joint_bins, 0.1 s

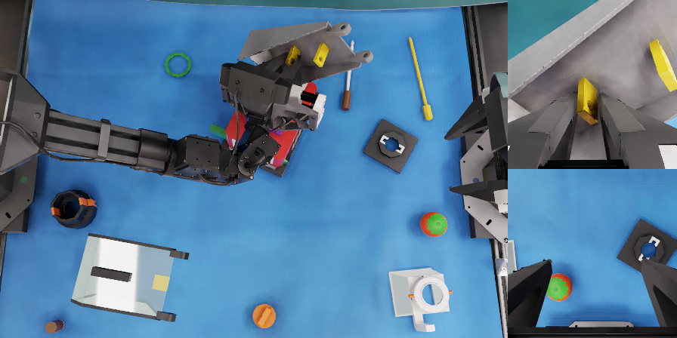R joints 7 -52 48 -3 64 6, -11 -267 226, -1 50 -87, 100 1 0, 64. L joints -5 30 4 86 63 -131, 162 -59 164, 90 -38 -22, -35 -92 16, 13. Camera -153 3 790, 22 -1 -97, 1 -100 1

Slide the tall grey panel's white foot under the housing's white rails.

128 128 128 128 128 128 244 128 129 128 128 128 128 0
